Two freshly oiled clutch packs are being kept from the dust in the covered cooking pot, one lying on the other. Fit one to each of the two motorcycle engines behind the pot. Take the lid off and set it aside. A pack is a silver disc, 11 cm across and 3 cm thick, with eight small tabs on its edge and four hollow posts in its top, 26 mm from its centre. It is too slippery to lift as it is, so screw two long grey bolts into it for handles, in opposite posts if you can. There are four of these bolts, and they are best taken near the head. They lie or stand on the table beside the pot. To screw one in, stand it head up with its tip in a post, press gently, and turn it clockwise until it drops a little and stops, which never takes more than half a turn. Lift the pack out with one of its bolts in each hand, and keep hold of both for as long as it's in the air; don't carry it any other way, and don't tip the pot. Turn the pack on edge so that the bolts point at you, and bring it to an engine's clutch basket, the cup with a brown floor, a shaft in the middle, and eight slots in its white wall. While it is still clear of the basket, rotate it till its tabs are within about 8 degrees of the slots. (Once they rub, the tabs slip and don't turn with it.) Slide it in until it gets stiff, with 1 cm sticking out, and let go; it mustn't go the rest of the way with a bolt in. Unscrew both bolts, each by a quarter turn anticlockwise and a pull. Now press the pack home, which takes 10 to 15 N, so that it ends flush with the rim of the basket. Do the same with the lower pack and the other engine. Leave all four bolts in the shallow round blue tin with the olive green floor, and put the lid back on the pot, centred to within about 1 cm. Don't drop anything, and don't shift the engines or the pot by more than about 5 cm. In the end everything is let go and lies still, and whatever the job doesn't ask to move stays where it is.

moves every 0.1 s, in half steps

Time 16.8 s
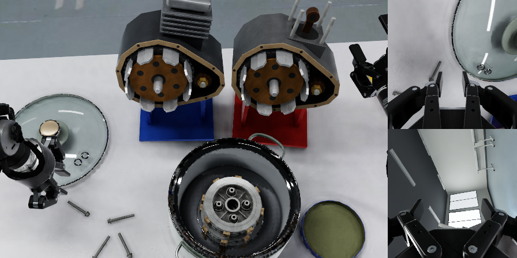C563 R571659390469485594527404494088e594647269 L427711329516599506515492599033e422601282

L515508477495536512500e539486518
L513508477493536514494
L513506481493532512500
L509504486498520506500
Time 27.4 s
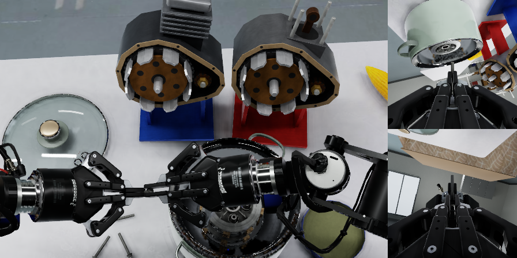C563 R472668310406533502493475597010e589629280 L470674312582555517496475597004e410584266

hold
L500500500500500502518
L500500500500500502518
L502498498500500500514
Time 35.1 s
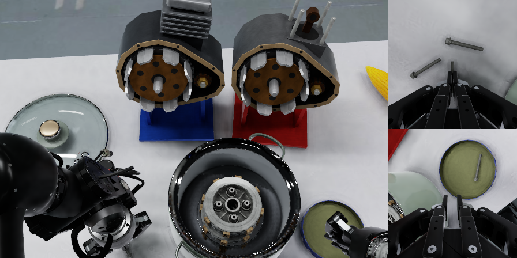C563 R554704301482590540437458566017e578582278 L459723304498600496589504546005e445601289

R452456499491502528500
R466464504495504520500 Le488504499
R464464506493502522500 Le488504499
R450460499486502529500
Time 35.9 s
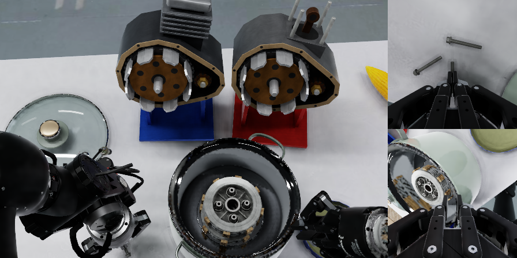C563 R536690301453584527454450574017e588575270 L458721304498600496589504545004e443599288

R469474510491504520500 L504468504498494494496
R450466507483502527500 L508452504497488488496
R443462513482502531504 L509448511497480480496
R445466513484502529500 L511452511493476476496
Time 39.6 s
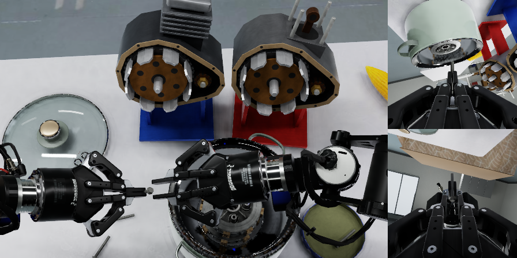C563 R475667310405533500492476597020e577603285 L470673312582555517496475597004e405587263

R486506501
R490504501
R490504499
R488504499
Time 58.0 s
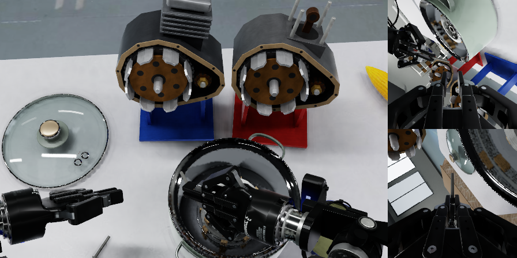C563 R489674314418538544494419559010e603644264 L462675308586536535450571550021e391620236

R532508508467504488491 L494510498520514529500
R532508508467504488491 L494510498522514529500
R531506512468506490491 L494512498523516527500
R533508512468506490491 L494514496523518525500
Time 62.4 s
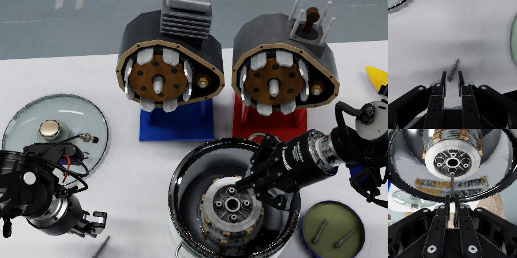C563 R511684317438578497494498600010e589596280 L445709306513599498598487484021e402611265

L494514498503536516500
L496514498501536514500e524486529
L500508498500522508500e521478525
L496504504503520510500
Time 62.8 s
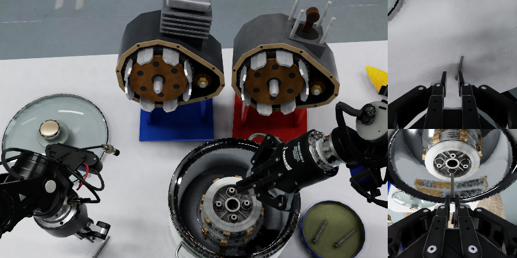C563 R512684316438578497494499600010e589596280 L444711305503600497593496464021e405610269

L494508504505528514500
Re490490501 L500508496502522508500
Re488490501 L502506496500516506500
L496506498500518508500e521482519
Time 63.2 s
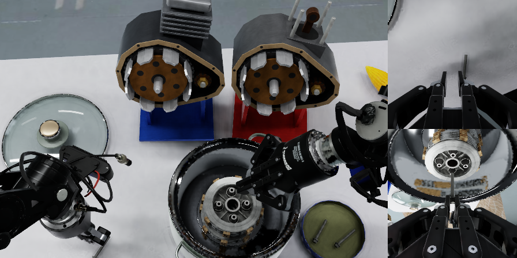C563 R511684317438578497494498600010e588595280 L444713305497600499587502451021e407610271

L500502500500512504500e517482517
L500498504
hold
hold
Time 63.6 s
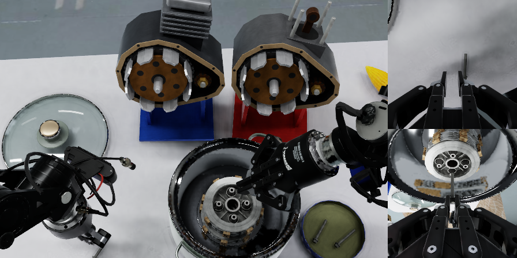C563 R512684316438578497494499600010e588595280 L444713305495600499585503448021e409608273

hold
hold
R490506499500498500491 L510508497
R480510499500496500491 L521518491
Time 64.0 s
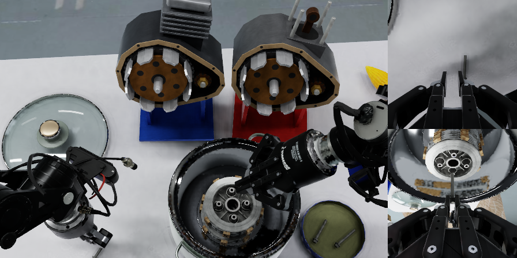C563 R510685317438578497493498600010e586595281 L445714305495600500585504448021e410609274

R474516497498494500491 L527532481
R472518497498494500491 L531540478500500502500
R470518494498494500491 L519536483e523514519
R472518495498494500491 L509528488e519506515
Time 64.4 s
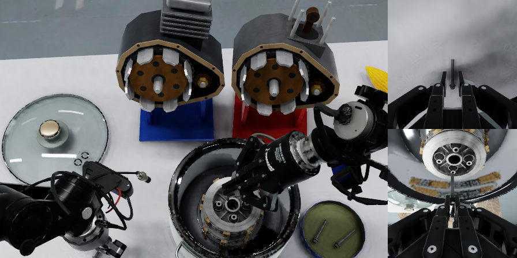C563 R505688317438578494489499599010e582598283 L450721302495600500586504448021e413613276

R474520495500494500491 L500516500
R478520495 L500510502
R486520495 L500506498500500500479
R496522498 L498502498500500500479
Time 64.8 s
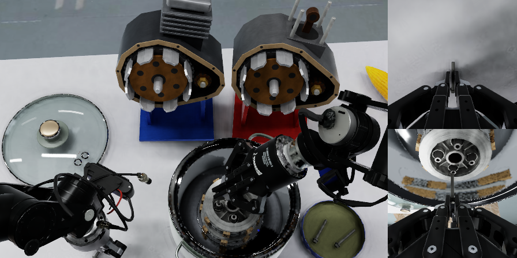C563 R502691316438578493487498599010e579601284 L450723302495600500585505448007e414613277

R500522498498504500491 L500500498500500500490
R502522498498508498491
R502518498500520500491
R504514496500528500491
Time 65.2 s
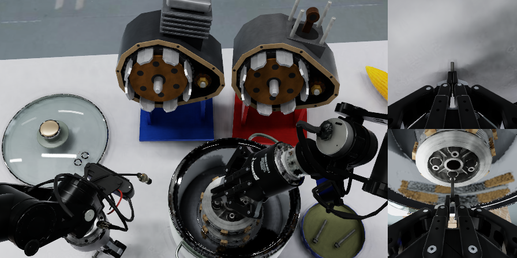C563 R501695317437578501498498600010e580602284 L450723302494600500585505448004e414613277

R510512495498532500491 L500486498
R512514495498534498491 L500470498
R510512493496536498491 L504456506498492496496e496462498
R510510493496536496491 L509452511496484492496e496458496
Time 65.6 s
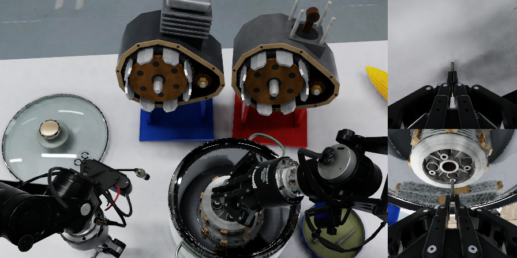C563 R502695318439578517524498597010e584602283 L451717301497600497588502452004e413609277

R510510493498536496491 L511458513495474490496
R509508490498534498491 L515468511493468488496
R507508490498534500491 L513472515495466488496
R505506490498536500491 L513472515493466486496
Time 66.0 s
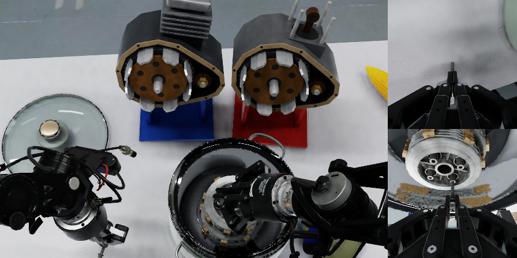C563 R503696319446578533550498587010e586603283 L454711302508599491596490474004e412605275

R503506490498534500491 L515472515493466486496
R499504490498534500491 L515470515493466486496e500478496
R497504490498534500491 L515470513493466486496e500476496
R497504490498532500491 L511472515493468488496
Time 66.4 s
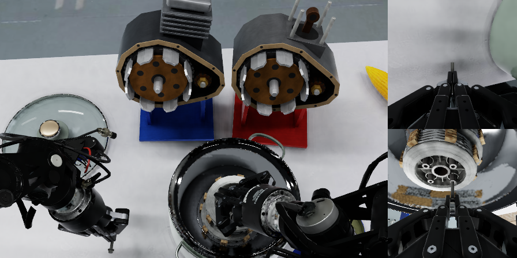C563 R504696320457578546571498570010e582605284 L457705304522597488598478499004e411602274

R497506490498532500491 L511472513491468485496
R497506490498534500491e433476510 L509472511489468483496
R495504488498526500491e426456506 L509472511489468483496
R495502488498514496491 L511474511487468483496
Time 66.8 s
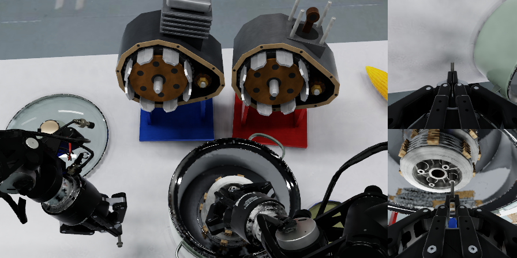C563 R505696320468578554586499551010e572603286 L460700305537592485591467524004e409600272

R495504490 L512474509487470483496
R496504492 L510474509487470483496e496488494
R498504492 L510474507487470483496e496486492
R498504494 L509472511489470483496
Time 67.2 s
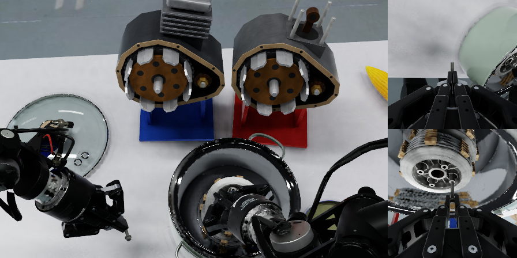C563 R505696319470578555587499550010e569601286 L462695306552584486578460548004e408599270

R498504494 L510472509489470483496
R498504494 L510474509487470483496
R498504494 L512474507487470481496
R500504494 L512476505487470481496
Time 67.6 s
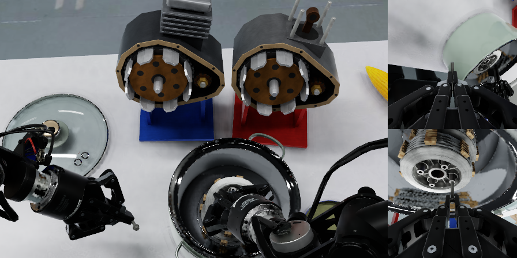C563 R505696319470578555587499550010e569601286 L465689308566575491559456567004e405599267

R500504494 L510476505485470481496
R498504494 L510474505483472481496
R498504494 L510474507483474479496
R500504494 L512476507483474479496
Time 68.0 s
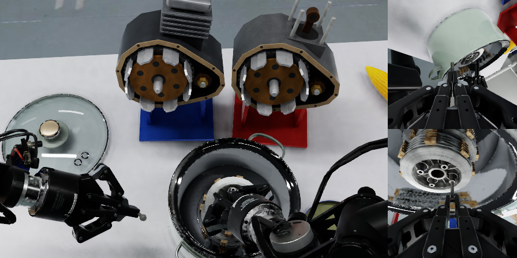C563 R505696319470578555587499550010e569601286 L468684308578563498537458583004e403599265

R500504494 L509478511483474479496
R500504494 L510476509483474479496
R500504494 L510476509483474479496
R500504494 L510478507485478479496e496500496
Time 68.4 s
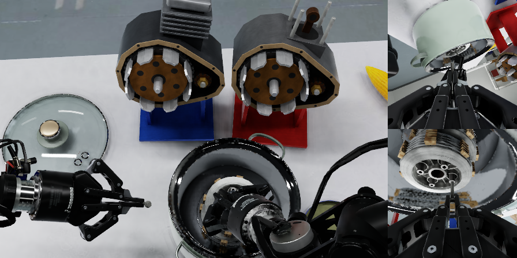C563 R505696319470578555587499550010e569601286 L470679310586550507513465593004e402600263

R500504494 L506486504491486487496
R500504494 L506488504492488492496
R500504494 L508484506493488490496
R500504494 L504486504493488490496
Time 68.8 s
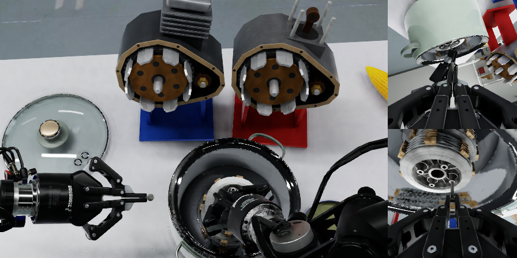C563 R505696319470578555587499550010e569601286 L471677311589543512502470595004e401600263

R500504494 L504488502493488490496
R500504494 L506488504493488490496
R500504494 L506488506491488487496
R500504494 L504490504494492492496
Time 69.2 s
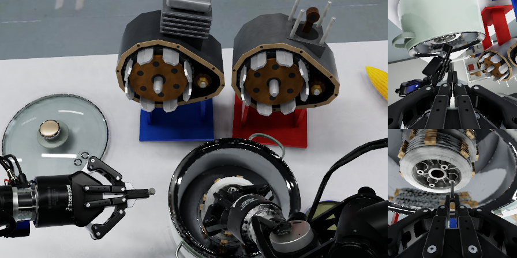C563 R505696319470578555587499550010e569601286 L472675311591537517492476597004e400600262

R500504494
R500504494
R500504494
R500504494
R500504494
R500504494
R500504494
R500504494
R500504494
R500504494
R500504494
R500504494
R500504494
R500502496
R498502496
R498502498
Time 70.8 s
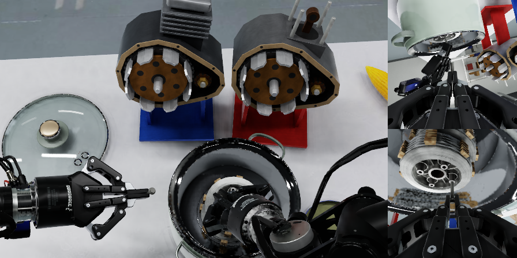C563 R504696319470578554586499550010e569601286 L472674311591537517491476597004e400600261

R498500500
R498500500500500500514
R500500500500500500513
R500500500502500500510
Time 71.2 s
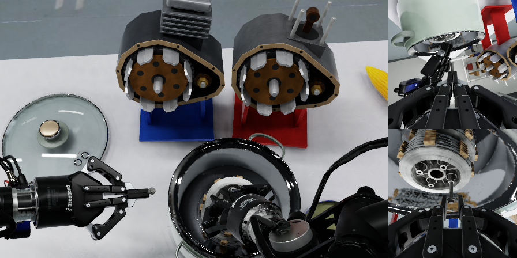C563 R504696319470578554586499550021e569601286 L472674311591537517491476597004e400600261

hold
hold
hold
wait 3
R504486492
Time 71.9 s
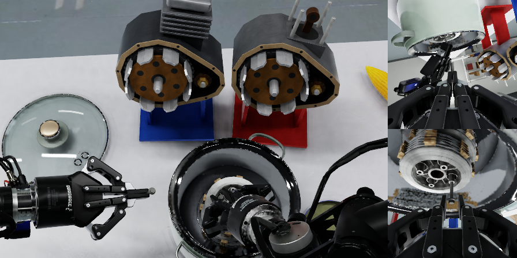C563 R504696319470578555586498550021e569600285 L472674311591537517491476597004e400600261

R511474483
R509462478502492500500
R503454478504486502500
R491460489508476504500
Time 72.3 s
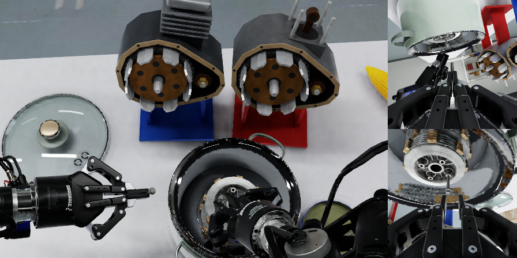C563 R504688314464577553582499557021e572593283 L472674311591537517491476597004e400600261

R478468499512468507500
R478474501512466507500
R478476499510466507500
R478476501510466507500
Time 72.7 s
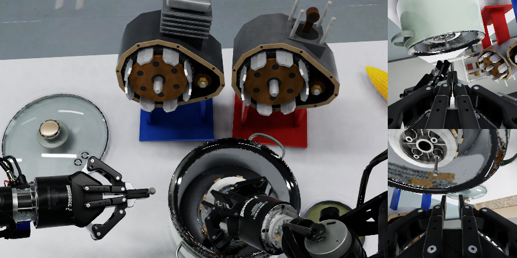C563 R499683313449571548567497575021e576590282 L472674311591537517491476597004e400600261

R478474503512466507500e513480491
R478474505512466507500e511482491
R476472505512466507500
R478474507512468507500
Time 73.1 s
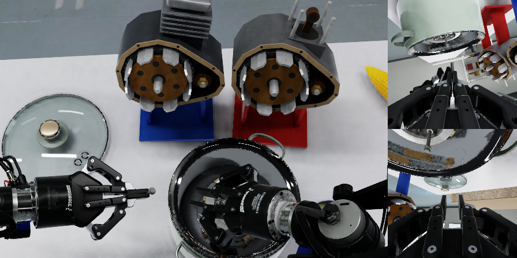C563 R492677312432564536541493591021e579587280 L472674311591537517491476597004e400600261

R478474505512466507500
R478474505512466507500
R478474507512468507500
R476476505512466507500
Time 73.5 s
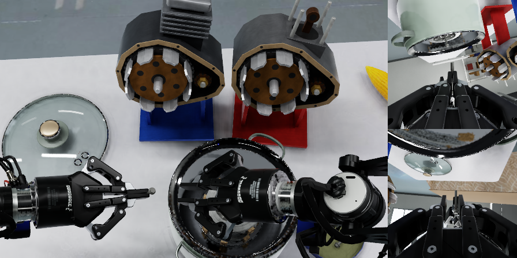C563 R487672311422558523520488597021e580587280 L472674311591537517491476597004e400600261

R476478503512466507500
R476478503510466507500
R474478501510466507500
R480484503510474505500
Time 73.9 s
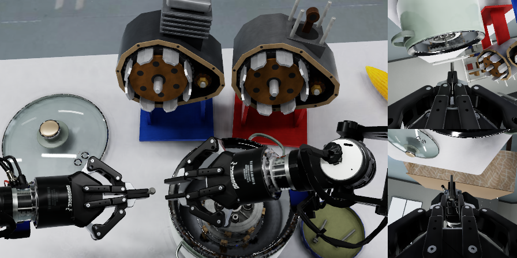C563 R481666310415553506495480598021e578589281 L472674311591537517491476597004e400600261

R486490501508480502500e498518508
R492496502504490502500e504514504
R500502504
hold
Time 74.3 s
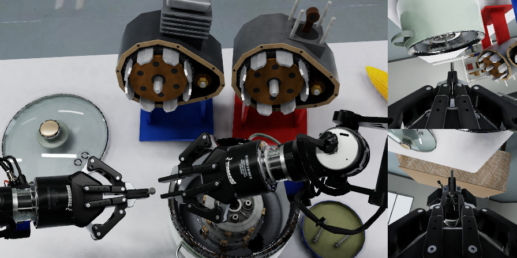C563 R479665310414551501487476596021e577591282 L472674311591537517491476597004e400600261

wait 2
R492508502
R486514503498502500500
R486512503
R488510501
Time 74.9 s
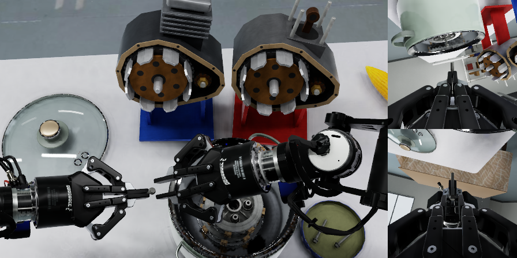C563 R477667310414551501487477597021e575593283 L472674311591537517491476597004e400600261

R488510501
R486510501
R486508501
R492506500
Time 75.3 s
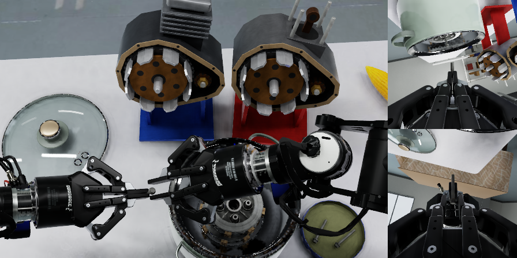C563 R474668310414551501487477597021e573594284 L472674311591537517491476597004e400600261

R494506500
R490506501
R492504502500500498479
R498502500500500500479e506508502
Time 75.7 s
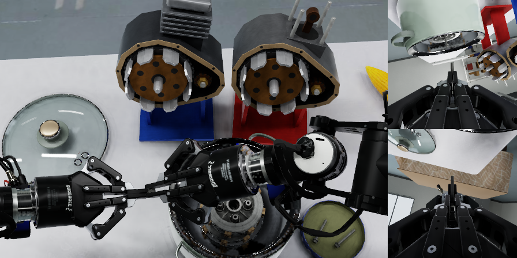C563 R473669310414552501487477597010e572595284 L472674311591537518491476597004e400600261

R500498500500500500490e508508500
R500498502498500500491
R500500500500500500491
R500500500500500500491
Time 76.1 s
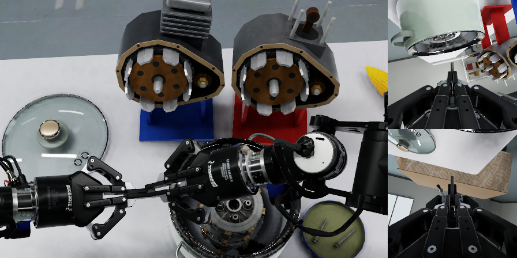C563 R473669310414552501487477597010e573596284 L472674311591537518491476597004e400600261

hold
hold
hold
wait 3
L500502500500500500518
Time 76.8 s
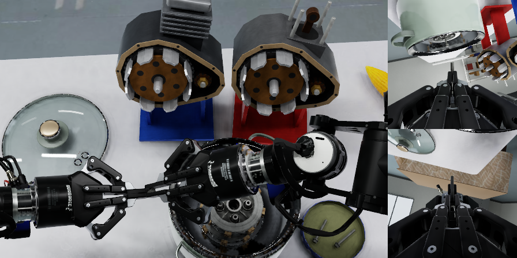C563 R473669310414552500487478597010e573596284 L472674311591537518491476597006e400600261

L500502500500500500518
L500502500500500502513
hold
hold
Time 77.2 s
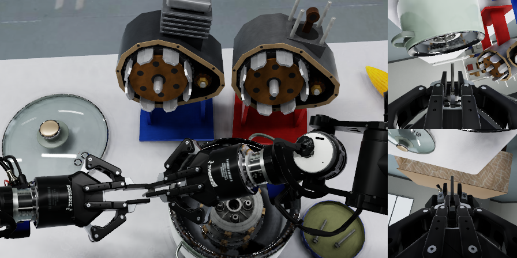C563 R473669310414552500487478597010e573596284 L472675311591537517491476597021e400600261

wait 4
L486494497
L474488495
R524508501498506494491 L468486494498498502500
R548518503497510490491 L466486496496494506500
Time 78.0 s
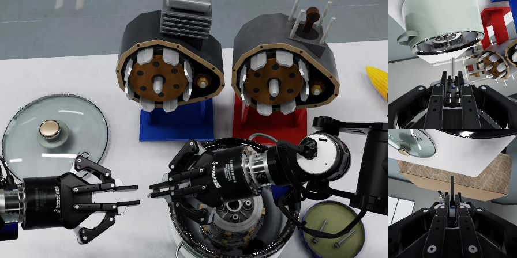C563 R476671310416554502489479597010e575595284 L468673310590539517491478597021e399598258

R562518503497512486491 L492496502491490512500
R566518506495512484491 L520504505489490515500
R560514505495508488491e535488488 L530504504489492513500
R562514507495508488491e537492488 L530506504489490515500
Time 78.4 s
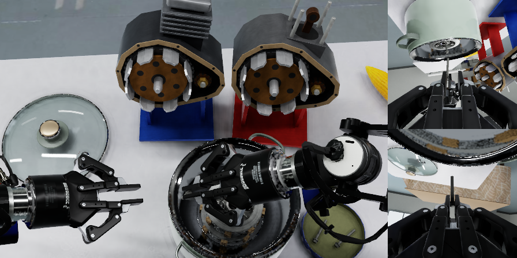C563 R490675312423563506494483598010e581591281 L470674311584550521485484598021e399594257

R566518510495510486491 L534510504487490517500
R558516507495508488491 L534506502487494513500
R556518509493506488491 L536508502487492515500
R557522511491506485491 L538510504487490517500
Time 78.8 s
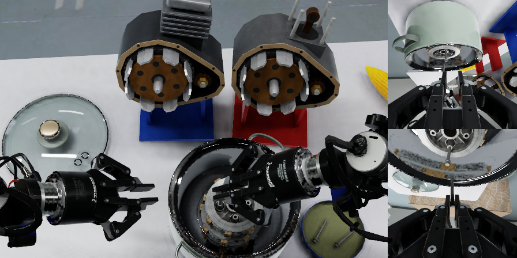C563 R501680313429570506497488599010e585590280 L474676311576561522479491597021e401592259

R547518515495506488491 L536506502489494513500
R535516512494504492491 L532506502491494512500
R532518510492504492491 L528506501491492512500
R530518510494504494491 L528506501491494512500
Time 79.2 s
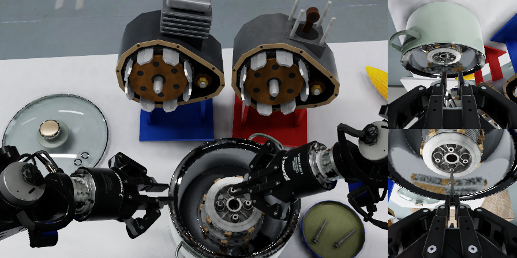C563 R510684315435576505500494600010e586590279 L480678312567571522472497596021e406589265

R522512505494502496491 L524504501491496510500
R514508503 L518502499496500506500
R510508505498502496491 L512500503498500504500
R510510503496502496491 L508502502498498504500
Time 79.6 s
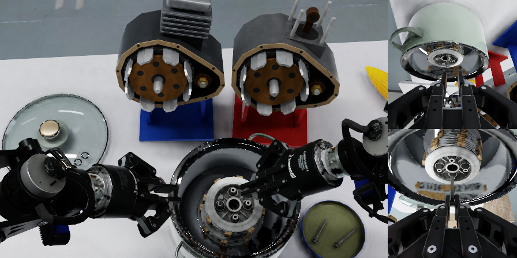C563 R514686316437578503501497600010e587591280 L483679312563575520470500596021e410588268

R510508503 L510500505498498504500
R512510503496500498491 L510502503496498504500
R512510503496500496491 L510500503
R508508504 L508500502498498502500
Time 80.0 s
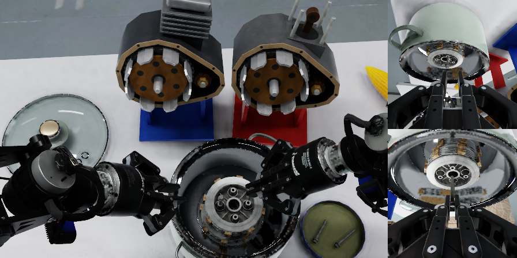C563 R516688317439579502501499600010e586592280 L484679312561577519469501595021e412588270

R502504500 L506500502
L504500502
hold
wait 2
R498510498498492500491
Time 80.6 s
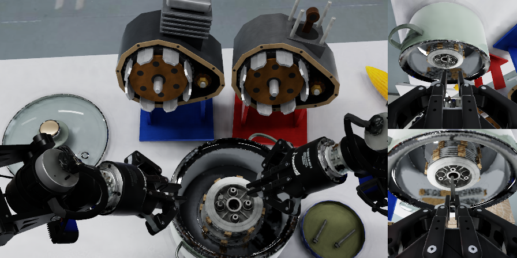C563 R516689317439579501500499600010e586593280 L485679312561577519469501595021e412588270

R496520498498484502491
R498524500500490500491
R500524498
R500520500500502500491
